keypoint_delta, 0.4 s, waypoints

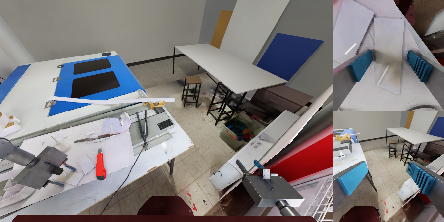R 384 543 206, -1 38 93, 100 1 0, 74. L -489 630 171, 26 96 -5, -19 0 -98, 64. Base. Camera 648, 0 70 71, 100 -1 0

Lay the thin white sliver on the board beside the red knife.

R500500500 L493475508482501501505501485 B500500500
